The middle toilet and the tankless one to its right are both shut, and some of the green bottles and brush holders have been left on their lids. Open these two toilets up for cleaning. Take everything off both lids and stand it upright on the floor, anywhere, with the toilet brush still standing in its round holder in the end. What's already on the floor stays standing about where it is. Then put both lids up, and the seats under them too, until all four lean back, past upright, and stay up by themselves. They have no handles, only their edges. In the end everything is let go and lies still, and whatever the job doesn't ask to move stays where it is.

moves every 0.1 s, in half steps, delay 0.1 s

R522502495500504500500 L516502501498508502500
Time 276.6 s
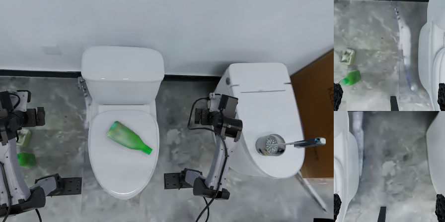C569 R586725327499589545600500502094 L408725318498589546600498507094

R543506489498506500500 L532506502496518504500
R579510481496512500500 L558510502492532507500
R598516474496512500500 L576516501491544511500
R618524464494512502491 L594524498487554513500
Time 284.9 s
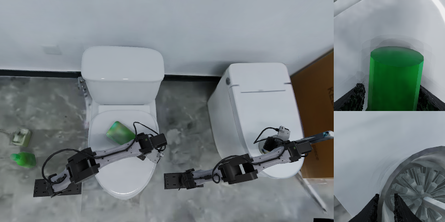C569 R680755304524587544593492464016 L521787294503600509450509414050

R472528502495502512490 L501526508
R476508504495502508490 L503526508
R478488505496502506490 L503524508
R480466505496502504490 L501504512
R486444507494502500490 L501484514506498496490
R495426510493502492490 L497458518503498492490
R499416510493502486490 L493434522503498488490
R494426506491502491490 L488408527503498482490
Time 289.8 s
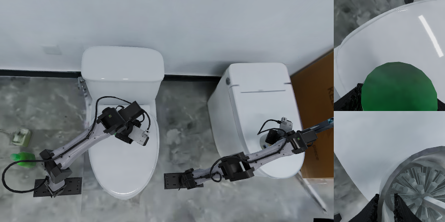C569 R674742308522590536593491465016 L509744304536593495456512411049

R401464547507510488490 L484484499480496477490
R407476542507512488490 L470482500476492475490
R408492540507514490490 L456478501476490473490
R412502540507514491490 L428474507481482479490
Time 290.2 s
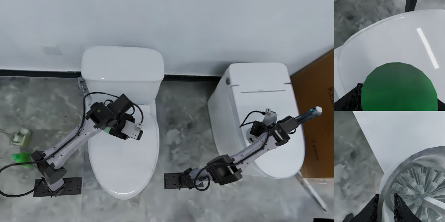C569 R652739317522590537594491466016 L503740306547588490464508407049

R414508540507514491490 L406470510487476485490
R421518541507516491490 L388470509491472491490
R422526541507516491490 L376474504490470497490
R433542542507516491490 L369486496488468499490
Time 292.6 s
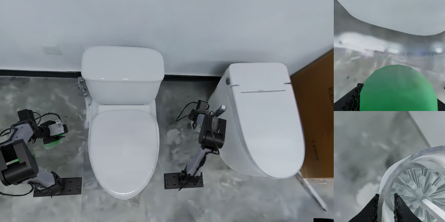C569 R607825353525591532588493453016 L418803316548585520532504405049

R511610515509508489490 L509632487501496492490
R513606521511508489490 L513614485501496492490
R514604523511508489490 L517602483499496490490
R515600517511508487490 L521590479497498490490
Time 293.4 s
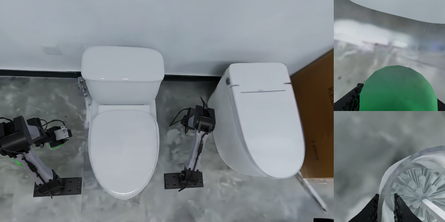C569 R606862356526591533586493450016 L416833318547585525534509406049

R516560495503506490490 L524552470493498488490
R513556491501504490490 L522536473493498488490
R513554487501504490490 L524524470493498488490
R511546483499504490490 L526520466491500489490
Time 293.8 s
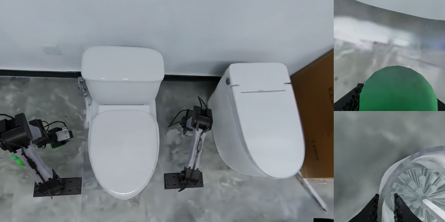C569 R606871357526590534586494449016 L415838318546585526534510406049

R511542479497504492490 L530518462489500487490
R508536475495504492490 L529518458487500487490
R506534472496504494490 L531518458487500485490
R504532464494504496490 L531518458487500485490
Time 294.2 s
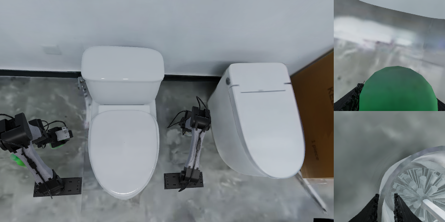C569 R606877357527590534586494449016 L415838319546585527534511407049

R499534454492502499490 L531518458487500485490
R497532454490502499490 L531518456487500485490
R497530454490502499490 L531520456487500485490
R497530452490502499490 L531516460487500487490
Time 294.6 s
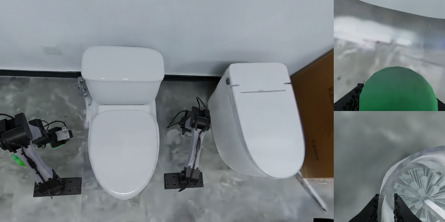C569 R606877358528589535586494449016 L415838319546585527534511406049

R497530452490502499490 L530512464489500487490
R497530452490502499490 L530510466489500487490
R497530452490502499490 L528510466489500487490
R497530452490502499490 L528510466491500487490
R497530454490502501490 L528510466489500487490
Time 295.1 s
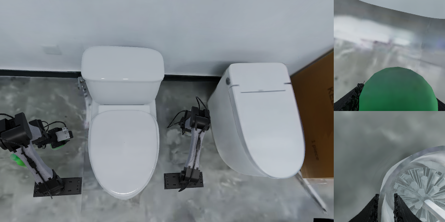C569 R606877358528589535586493449016 L415839318546585526534510406049

R499528454490502501490 L530510466489500487490
R499528454490502501490 L528510466489500487490
R500522464490502501519 L516500501501494488490
R498514476490502501519 L506490538513490489490
R498516474490502501519 L511492553517482479490
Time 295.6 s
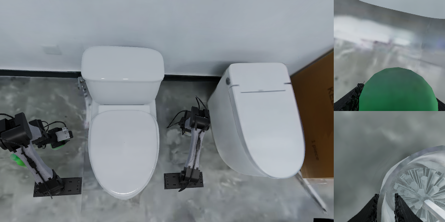C569 R606877358528589535586493449025 L415839319546585526534510407049

R500514474490502501500 L518494559518476471490
R498496468488502501507 L528500554518474463490
R498478464488502501506 L537506542511472457490
R498456462486502501507 L540506535509472453490
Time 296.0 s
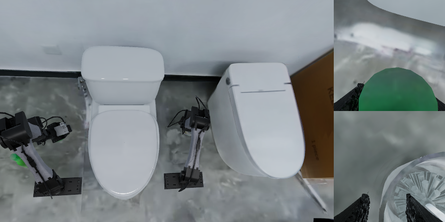C569 R606877359528589536586493449040 L414838329548578540543518412049

R498430470488502501500 L537500540511472451490
R491412485494502500506 L533494544515474451490
R479406487 L531490548519476451490
R467420478 L529486542519478453490
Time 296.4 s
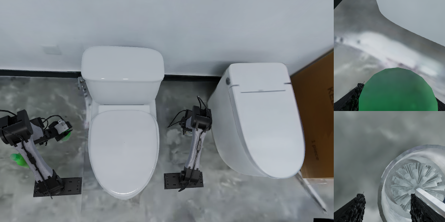C569 R606871356528590533586493449047 L416840334553570548557513419049

R462434468494504500500 L528484536517482455490
R464444464494506500500 L528482526515486457490
R469444462496508498500 L525482520515488459490
R470438464500508498500 L525484512514492463490
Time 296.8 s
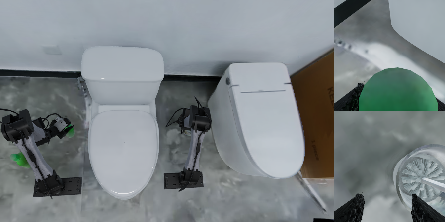C569 R598859356526590536587495450049 L416841340556558559569508428049

R470430468502508498500 L524484504514494465490
R466412466508510501500 L524488500512496467490
R462396466512512503500 L522492499512498469490
R471374454520516507500 L520504497510500475490
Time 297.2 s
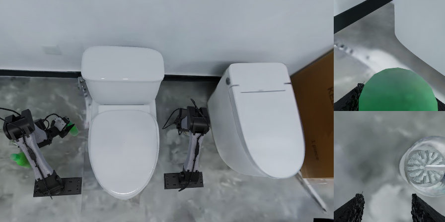C569 R591850353525589538586498449049 L417842342557551564574502433049

R479358449527520508500 L520516493511502479490
R514354439533526514500 L521522491509504483490
R540354439537532518500 L523526488509506485490
R574368435539534521510 L523522486507506486490
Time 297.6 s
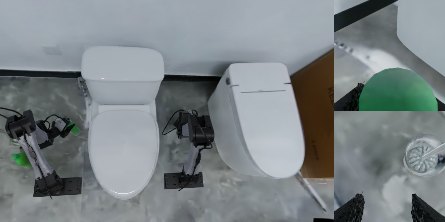C569 R587831346523586546583507445049 L416846343557548566575501434049

R596382432542538525510 L523518484507506486490
R609400425542536527513 L523516480503504486490
R605412423542532527508 L523522476499502488490
R601420421544530525511 L522530469493500490490
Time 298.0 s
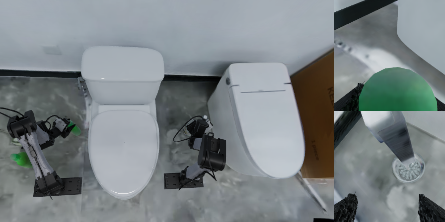C569 R605809333528576559564531430064 L416850344558546567575500434049

R595426422545526521507 L524538462489498491490
R589432416545524519511 L521538461488498493490
R585434414545520517508 L523536460488500493490
R579432413547520515512 L523538460488500495490
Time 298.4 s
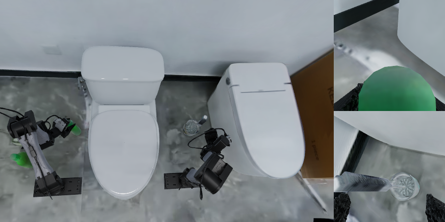C569 R627797319537565567540554426078 L416850344559545567576500435049

R568436409545518515508 L523538460488500495490
R560442406545516517510 L523538460488500495490
R560442406545518517507 L523538460488500495490
R566436408547518515500 L523538458488500495490
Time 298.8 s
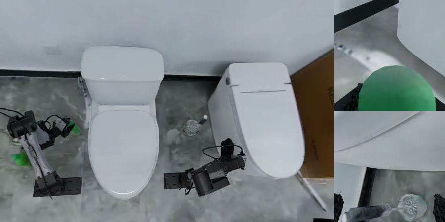C569 R644788301549552570520572433092 L416850344559544568575500434048

R566438410549518517500 L521536461486498495490
R559456414548516523500 L521538461484498495490
R553470418546516525500 L519538461484498495490
R546482431544514527500 L519538461484498495490
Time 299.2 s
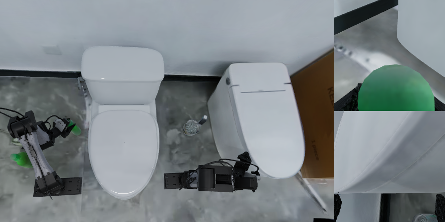C569 R660779283559540570505585447093 L416850344559543568575501434048

R544490439542512527500 L519538461484498495490
R535498454538510528500 L519538461484498495490
R530502462536510526500 L519538461482498495490
R515504477532508524500 L519538461482498495490
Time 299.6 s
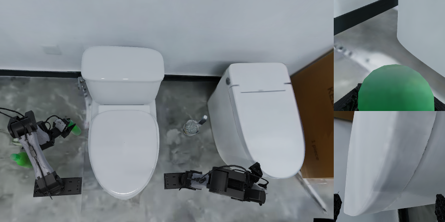C569 R669778272562535570492592461093 L417850344559543568575501434048

R507504486527506522500 L519538461482498495490
R505500508519502513500 L519538461482498495490
R508500526512500505500 L519538461482498495490
R506500532508498499500 L519538461482498495490
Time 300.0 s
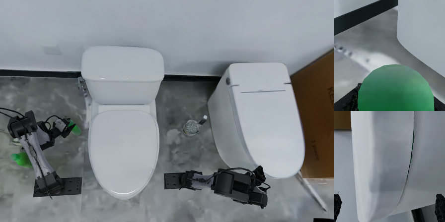C569 R672780270562534571478594474093 L417850344560543568575501434048

R504504534 L519538461482498495490
R501504520 L520538463482498495490
R497506508 L519538461482498495490
R494506500 L518538463482498495490
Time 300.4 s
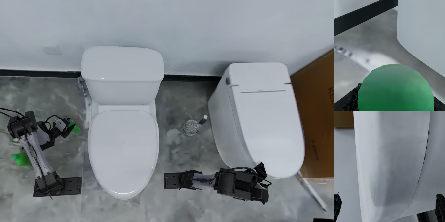C569 R674779274561532572479595476093 L417850344560542568575501434048

R490508501 L518538463482498495490
R488510501 L518538463482498495490
R488510501 L517538461480496495490
R488510503 L517538461482496495490
R488510503 L517538461480496495490
R488510501 L517538461480496495490
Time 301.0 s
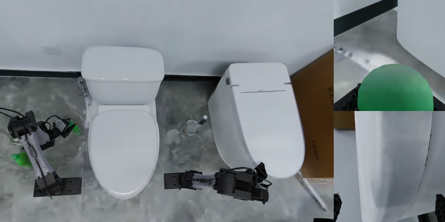C569 R675779274562532572479595476093 L417850344560542568575501434048

R488510503 L517538461480496495490
R488510503 L517538461480496495490
R488510503 L517538461480496495490
R488510503 L517538461480496495490
R488510503 L517538461480496495490
R488512503 L517538461480496495490
R490510501 L517538461480496495490
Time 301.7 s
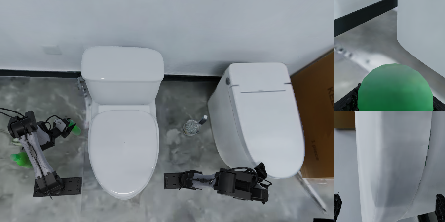C569 R674779274562531572479595476094 L417850344560542568575502434048

R494504500 L517538461480496495490
R496502500 L517538461480496495490
R496502500 L517538461480496495490
L517538461480496495490
R496502500 L517538461480496495490
R496502500 L517538461480496495490
L517538461480496495490
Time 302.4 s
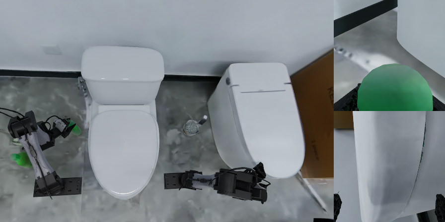C569 R673780274562532572479595476094 L417850344560542568575502434048

L517538461480496495490
L517538461480496495490
L517538461480496495490
L512526473480496495533
L505514486480496495533
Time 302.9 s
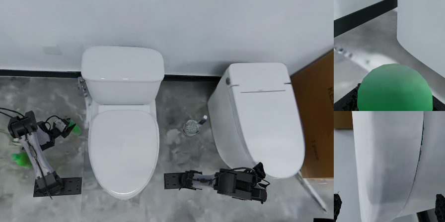C569 R673780274562532572478595476094 L417850344560542568575502434050

L505514486480496495531
L507506488484498495505
L508500493490500497500
L508498493492500497500
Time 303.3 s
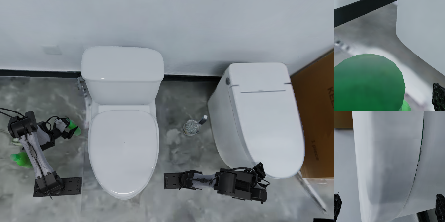C569 R673780274562532572478595476094 L417852343559546567576498435083

L506496496494500496500
L506494496494500496500
L497480484494500496506
L488464475494500496506
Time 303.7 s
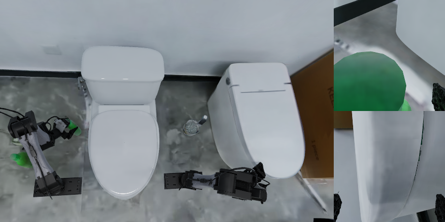C569 R673780274562532572478595476094 L417853343559546567576497435085

L476444464496500496507
L465426458
L469412456496506506500
L483404451491512515500
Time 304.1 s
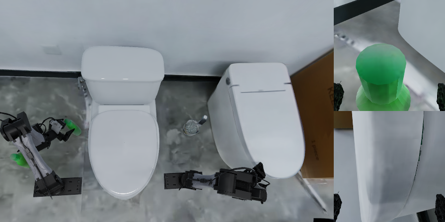C569 R673780274562532572478595476094 L411847339556549567578497437092

L509380447486520525500
L522370440480522533500
L540366433476524536500
L555368428474526536500
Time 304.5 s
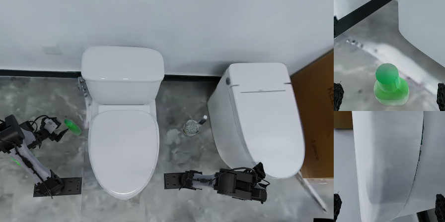C569 R673780274562532572478595476094 L408825335551558563573509432092

L579378421472526532500
L590388410470524530500
L596398400470522528500
L597406395470520528500
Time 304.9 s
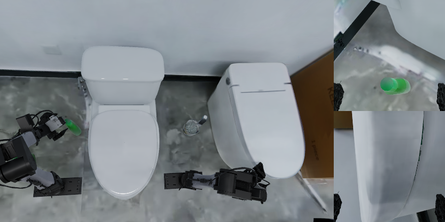C569 R673780274562532572478595476094 L417800330545570556559524423092

L601418387472518528500
L601426381474514528500
L596436378476512526500
L592440380480510525500
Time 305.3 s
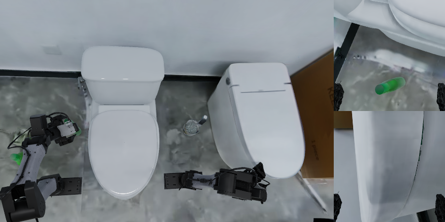C569 R673780274562532572478595476094 L432783321541577549542532415092

L589446382484510525500
L587450382490508525500
L578462379496508524500
L570470381501506522500
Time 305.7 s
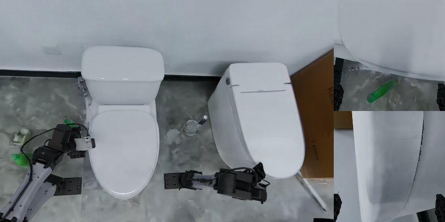C569 R673780274562532572478595476094 L455770300540583539516536408092

L561478384507504520500
L557478390513502515500
L553482392521500511500
L552486398526498504500
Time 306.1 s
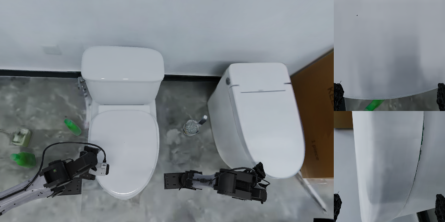C569 R673780274561532572478595477094 L471767276540586532490539409092

L548498399532496500500
L548504401538494494500
L548508401543496485500
L550510401547498477500
